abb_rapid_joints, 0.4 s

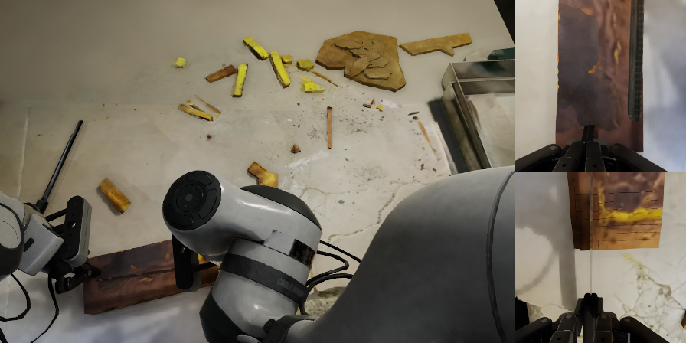R joints 35 2 16 -145 -8 139 -34, 283 15 95, 0 -14 -99, 100 1 -1, 17. L joints -5 -3 15 -158 -14 140 109, 321 331 62, -21 -22 -95, -97 -4 22, 0. Camera 147 21 772, 43 -8 -90, -19 -98 0
T_ROB_R: MoveAbsJ [34.7,1.7,15.8,-145.2,-8.3,139.5,-33.8], vmax, fine, tool0;
T_ROB_R: g_MoveTo 17.2;
T_ROB_L: MoveAbsJ [-4.7,-2.9,15.1,-157.8,-14.4,140.2,108.6], vmax, fine, tool0;
T_ROB_L: g_MoveTo 0.4;

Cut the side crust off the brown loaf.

T_ROB_R: MoveAbsJ [35.4,3.5,16.5,-144.8,-9.3,141.9,-32.9], vmax, fine, tool0;
T_ROB_R: g_MoveTo 0.4;
T_ROB_L: MoveAbsJ [-4.9,0.4,15.1,-156.9,-14.7,141.1,109.3], vmax, fine, tool0;
